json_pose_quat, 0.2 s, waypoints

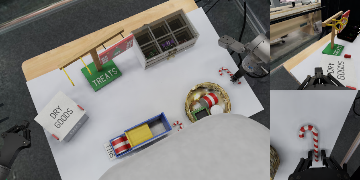R 240 -470 14, -5 -1 -100, 24 -97 0, 20. L 383 281 186, 69 -70 -20, -71 -70 -1, 0. Camera 123 31 1012, 24 -12 -96, -44 -90 0
{"right": {"position": [0.240, -0.470, 0.014], "rotation": [0.003, 0.992, 0.121, -0.027], "gripper": 0.020}, "left": {"position": [0.383, 0.281, 0.186], "rotation": [0.241, 0.715, -0.301, 0.583], "gripper": 0.000}}

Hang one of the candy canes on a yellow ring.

{"right": {"position": [0.240, -0.469, 0.011], "rotation": [0.003, 0.992, 0.122, -0.028], "gripper": 0.021}, "left": {"rotation": [0.240, 0.715, -0.300, 0.584]}}
